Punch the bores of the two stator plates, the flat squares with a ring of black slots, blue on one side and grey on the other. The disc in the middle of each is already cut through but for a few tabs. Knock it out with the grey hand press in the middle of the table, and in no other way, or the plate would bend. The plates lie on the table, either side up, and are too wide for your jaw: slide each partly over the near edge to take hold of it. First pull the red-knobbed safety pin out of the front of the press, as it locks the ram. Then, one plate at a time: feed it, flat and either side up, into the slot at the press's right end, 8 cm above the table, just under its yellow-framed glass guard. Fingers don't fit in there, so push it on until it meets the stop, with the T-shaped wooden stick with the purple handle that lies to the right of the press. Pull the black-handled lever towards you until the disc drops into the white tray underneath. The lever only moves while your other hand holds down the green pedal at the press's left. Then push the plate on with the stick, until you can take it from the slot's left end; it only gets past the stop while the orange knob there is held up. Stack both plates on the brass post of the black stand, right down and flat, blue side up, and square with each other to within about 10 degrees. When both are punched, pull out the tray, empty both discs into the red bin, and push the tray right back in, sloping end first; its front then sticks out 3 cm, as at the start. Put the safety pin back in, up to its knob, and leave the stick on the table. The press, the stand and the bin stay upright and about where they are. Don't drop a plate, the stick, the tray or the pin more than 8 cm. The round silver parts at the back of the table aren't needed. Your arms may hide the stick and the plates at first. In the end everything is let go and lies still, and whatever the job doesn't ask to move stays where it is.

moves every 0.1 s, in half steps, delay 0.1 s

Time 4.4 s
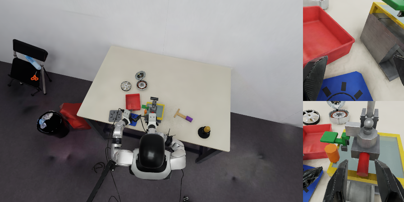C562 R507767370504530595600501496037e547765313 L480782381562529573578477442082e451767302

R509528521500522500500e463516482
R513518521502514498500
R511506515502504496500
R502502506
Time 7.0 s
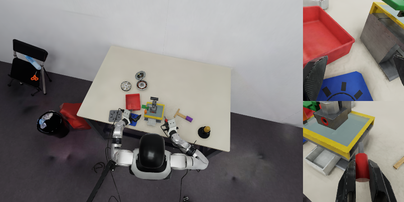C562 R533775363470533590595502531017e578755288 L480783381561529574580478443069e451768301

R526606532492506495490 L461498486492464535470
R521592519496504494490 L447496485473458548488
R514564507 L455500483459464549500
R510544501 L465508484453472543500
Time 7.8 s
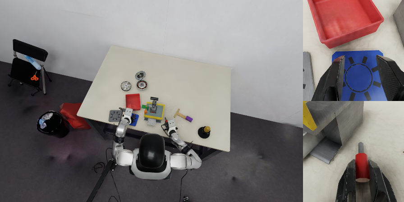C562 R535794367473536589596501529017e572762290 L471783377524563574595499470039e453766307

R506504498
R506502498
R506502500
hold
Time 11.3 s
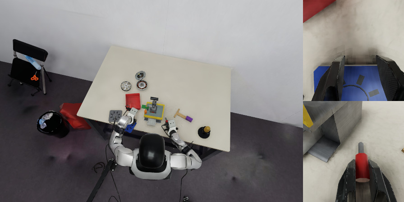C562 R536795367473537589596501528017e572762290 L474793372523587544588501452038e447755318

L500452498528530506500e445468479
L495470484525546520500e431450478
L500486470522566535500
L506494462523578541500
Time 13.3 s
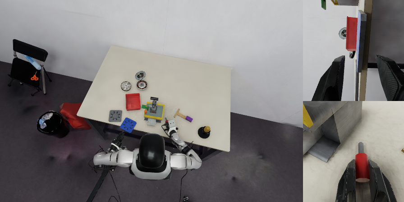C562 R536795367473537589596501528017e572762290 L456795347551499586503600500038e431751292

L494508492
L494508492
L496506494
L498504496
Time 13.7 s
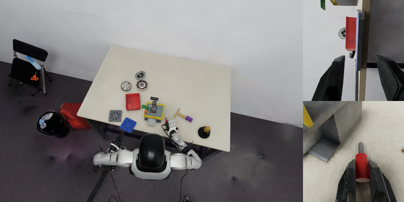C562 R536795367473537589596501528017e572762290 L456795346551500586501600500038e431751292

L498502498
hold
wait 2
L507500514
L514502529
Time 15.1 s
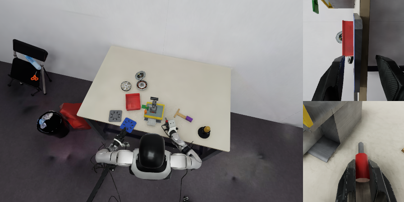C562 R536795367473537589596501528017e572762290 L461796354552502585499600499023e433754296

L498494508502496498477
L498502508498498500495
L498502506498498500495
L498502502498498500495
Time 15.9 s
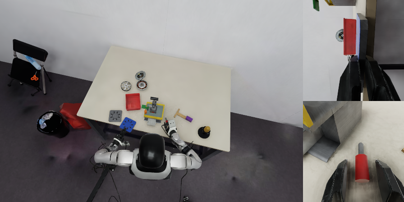C562 R536795367473537589596501528043e572762290 L460794354551504586498600496007e431750295

L520434495508508494495
L531424490508512496495
R501476490 L545422487508518494495
R503454482 L553422487508520494495
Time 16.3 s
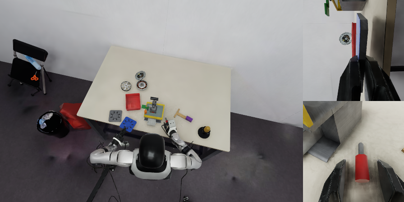C562 R536794367473537589596500529044e573761289 L462786353555505584498600496007e428743294

R504432474507496488500 L563428484508526494495
R502424470515492475500 L573430481508528494495
R500440474531486446500 L583436481508532494495
R499460480544480425500 L585438485508532496495
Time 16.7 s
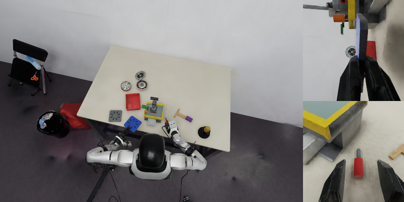C562 R538782362475533591593484532044e578755287 L474775350567504575499600496007e426737294

R497476484551476411494 L587444489508530496495
R497478484552476405494 L590450490508528496495
R497476482554476404494 L592452496508530494495
R497474478554474404500 L592452500508530494495
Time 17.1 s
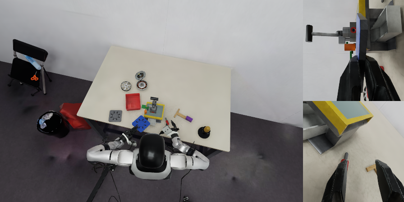C562 R538778360475518595564429530037e581750288 L488769349577504563498600496007e426737298

R498456462554470406500 L590452504508532494495
R495438448557466410500 L588454505506534494495
R492420434552444433500 L577454509506532496495
R487412427543424451500 L563460514506530496495e523524541
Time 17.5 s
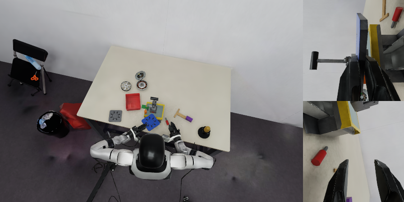C562 R540770354464505593518402512036e584742287 L502764351587503549498600497007e429741303

R484434439523422477500 L553462519504528494495e525520541
R481458455508430496500 L551458521506528494495
R491482477500458504500 L531464516506518494495
R501498488498482500500 L512474507504508494495
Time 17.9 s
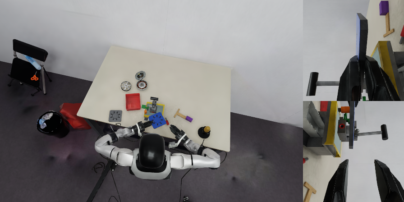C562 R537758345429499570500400499036e586725286 L511761354594504535497600498007e433744310

R504502496 L502480502504502494495
R506502502 L504474502505502492495
R506502502 L504474502505502492495
R506502502 L504474502505502492495
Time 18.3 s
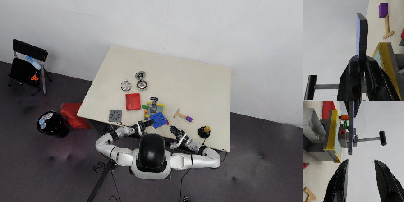C562 R537758344425499566501400500036e586724286 L512761354594505533496600497007e433744311

R504500502 L504476502505500492495
R504502502 L504484500504500494495
R504502502 L504490498
L502496500
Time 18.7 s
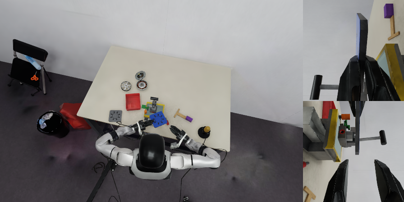C562 R537758344425500567501400500036e586724286 L512759354595501533499600499007e434744312

hold
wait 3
R487500513
R472500528
R459500543500498500500
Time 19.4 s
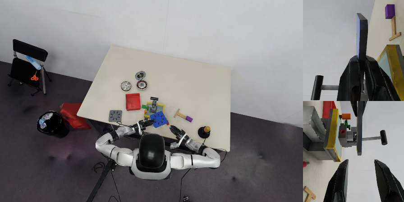C562 R535759346425500566500400500036e586726288 L513758354595500532500600499007e434744312

R453498549
R463498542
R474498532
R489498519
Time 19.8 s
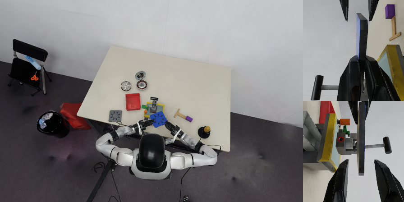C562 R528759352424500565500400500036e586732291 L513758354595500532500600499007e434744312

R495496510
R498496506500500502464
R498494504500500502464
R498494504500500502479
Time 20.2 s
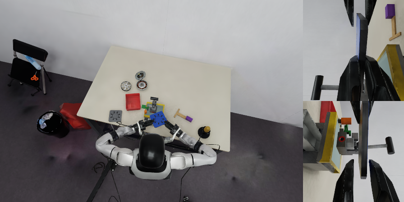C562 R528759353425500566500400500007e586734292 L512758354595501532500600499007e434744312

R498496502500500500494
R498496502500500500494
R498496500500500500494
hold
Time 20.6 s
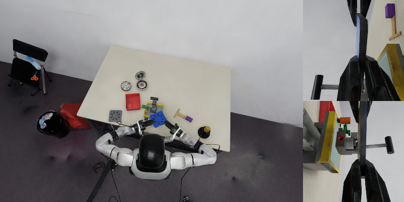C562 R528759354425500566500400501007e586734292 L512758354594500533500600499007e434744312

hold
hold
hold
L500500498500500502525
L500500498500500502525
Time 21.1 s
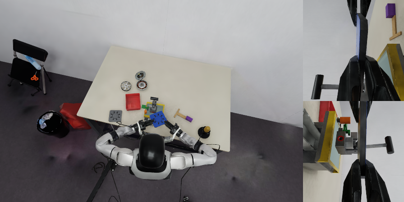C562 R528759354425501566499400501007e586733292 L512758354594500533500600499010e434744312

L500502498500502502517
L498506502
L498506502
L498506500
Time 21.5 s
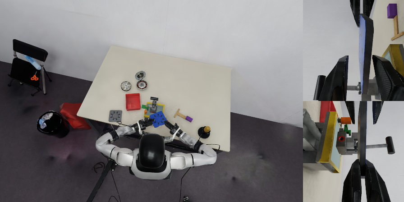C562 R527759354425501566499400501007e586733292 L513757354595500532500600500030e434744312

L498504498
R523500511502502502494 L477504491
R547500519 L455504485
R564514526500532500494 L445502491495492508492
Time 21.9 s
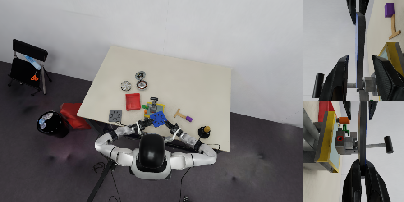C562 R530759355425500566500400500007e586734292 L508759354594502533498600499030e432741310

R568524526498560500494 L450496501491486519492
R578542529500576500494 L466494530478472531482
R592552536502580498494 L475498556469460542486
R603566538502560498494 L477490582445452525485
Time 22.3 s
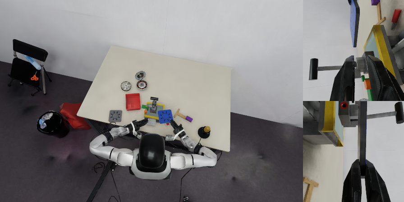C562 R541764359450499586502400501007e586736290 L501759356588519542483598490012e429735307

R606574536500540496494 L468484598426446507492
R572560528498518496494 L466484598417444481500
R533546518498506496494 L464486592416446465500
R489522513 L468494574419448453500
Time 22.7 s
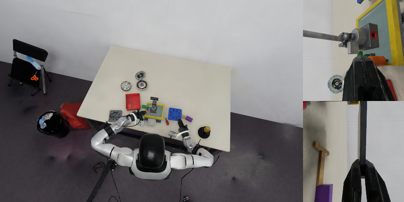C562 R556775365472500596502400500007e584743290 L497757372573542553491584446000e431733313

R465512510 L474496562423448449500
R468506504 L479504543425448447500
R484504501 L484506533426448444500
R496504498 L486508529428448442500
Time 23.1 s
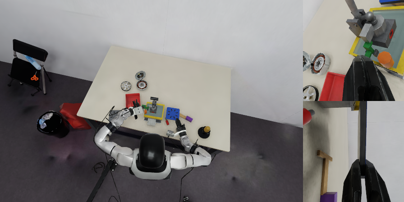C562 R552776367472500596502400500007e582747292 L494758381571547553533545417000e435736318

R496502498 L486508529428448442500
R496502498 L486508527430450444500e525530516
R496502498 L487508525433452446500e527530518
L487504521445462455500
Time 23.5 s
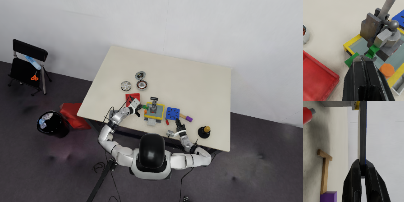C562 R552777366472500596501400500007e582747292 L493761384570546554564492424000e438740321

L487502517456470465500
L491498511477482481500
L496492508491492491500
L498490506
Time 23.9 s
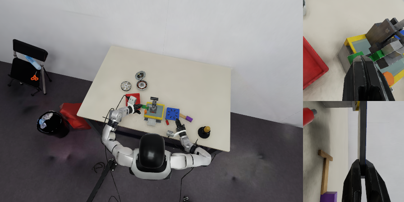C562 R552777366472500596501400500007e582747292 L491763386569547555572462441000e441743322

L500492504
L502492504
L502490504
L502494502
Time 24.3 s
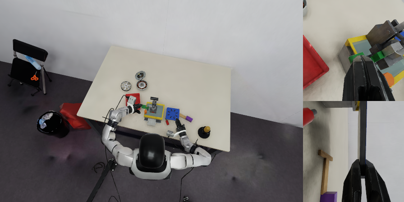C562 R552777366472500596500400500007e582747292 L491762387569546555572462442000e441743322

hold
hold
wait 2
R488500503500498500494
R476500505500496502494
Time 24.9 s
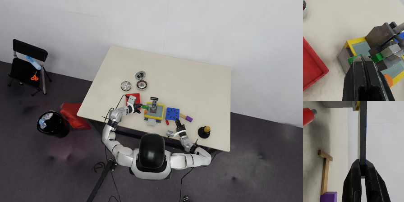C562 R552777366472500596500400500007e582747292 L491762387570546555572462442000e441742323

R472500506
R476500503
R480500501
R480500501
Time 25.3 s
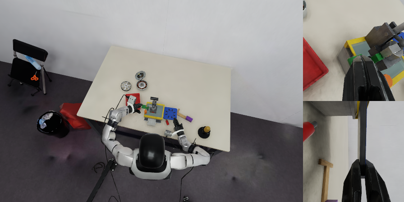C562 R547777367470500595501400500007e581749293 L491762387570546555572462442000e441742323

R486500501
R494498500
hold
hold
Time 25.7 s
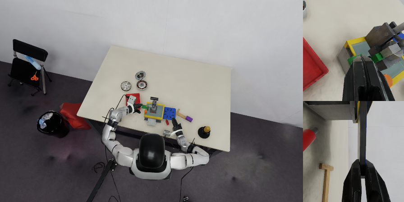C562 R546777368470500595501400501007e580750294 L491762387570546555572462442000e441742323

R492498500
R486498499
R478498501
R474500502
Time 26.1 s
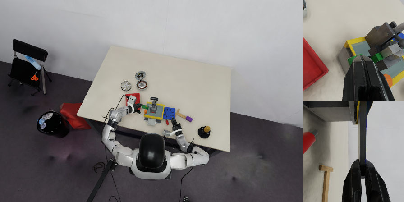C562 R544777368470500595501400501007e580750294 L491762387570546555572462442000e441742322

R472500504
R468500504
R460500502500500500494
R456500503
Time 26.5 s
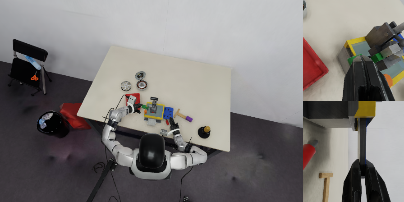C562 R539777369471500596501400500007e578753297 L491762387570546555572462442000e441742322

R456500505
R456500505
R464500502
R470500502500500500494
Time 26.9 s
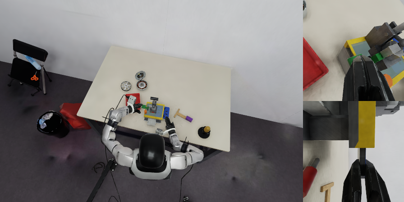C562 R532777370472500596501400501007e574757299 L491762387570546555572462442000e441742322

R480500501
R488498499
R494498498500500500516
R494498498500498500516
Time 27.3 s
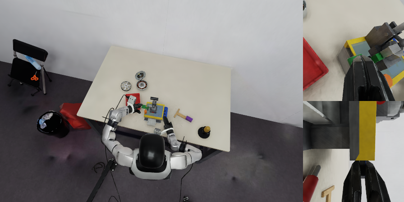C562 R530777370473500596501400501010e573758300 L491762387570546555572462442000e441742322

R494500498500498500511
R496504496
R496504496
R498504498
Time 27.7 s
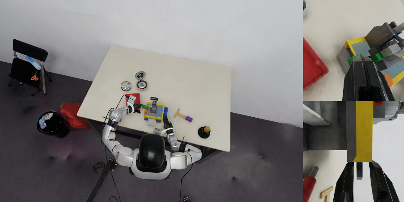C562 R530776371472500596501400500021e573758300 L491762387570546555572462442000e441742322

hold
R507504476
R515504451
R524500436496502506508
R528496438493502514508
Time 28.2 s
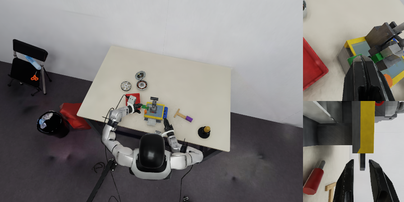C562 R531778365472501596501400502023e575757297 L491762387570546555572462442000e441742322

R540498465480504533526
R548498495469504552523
R567500516458514575532
R586504523453522587522
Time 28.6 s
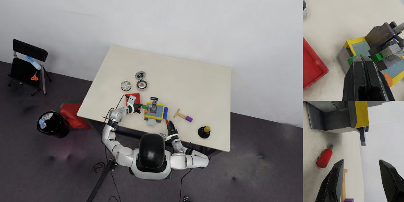C562 R541778360473511596526405518060e581750289 L491762387570546555572462442000e441742322

R604504530456540593515
R616502533459552591506
R612502531467566586500
R608502527473574582500
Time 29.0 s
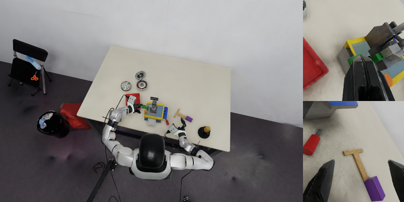C562 R556780363487524596569433526074e583745287 L491762387570546555572462442000e441742322

R587504521483582577500
R579506513486588571500
R563508508490590565500
R554504505492590561500e466556532
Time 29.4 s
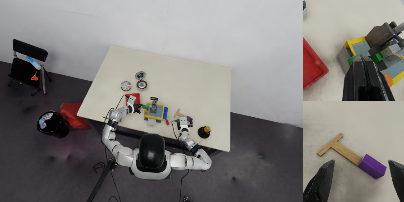C562 R570780368524537590596479483075e581750288 L491762387570546555572462442000e441742322

R546506501493576549500
R542506497492562537500
R530502498495536520500
R516502497497516510500
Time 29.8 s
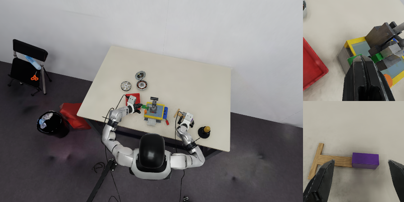C562 R575781369545549575585501448075e576757293 L491762387570546555572462442000e441742322

R512500497498506502500
R508498500
R506498500
R504498500
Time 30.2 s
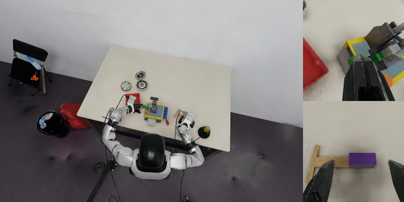C562 R576781368546550574584501446075e575758294 L491762387570546555572462442000e441742322

R504498500
hold
hold
hold
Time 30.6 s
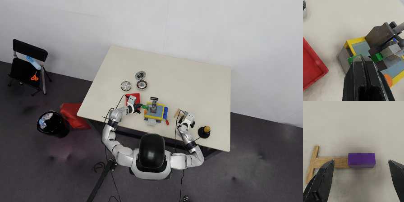C562 R576781368546550573584501446075e575758294 L491762387570546555572462442000e441742322

hold
R509516509
R515532517
R520550525
R518560527
R515550523
